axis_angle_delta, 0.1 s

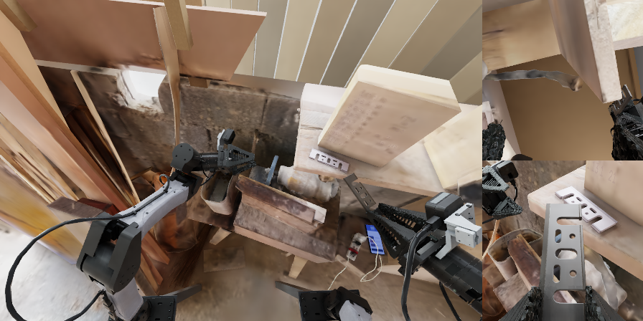R 197 -271 427, 82 40 -41, 44 -90 1, 28. L 390 -45 297, -6 -99 13, -21 14 97, 67. Camera 110 -3 785, 50 -2 -87, -2 -100 1

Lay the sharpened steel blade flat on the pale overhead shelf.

right position: -0.3 -2.1 1.1; rotation: -0.01 -0.13 -0.99 8.3; gripper: 0.0
left position: 2.6 2.0 1.5; rotation: 0.07 -0.05 1.00 8.6; gripper: 6.8
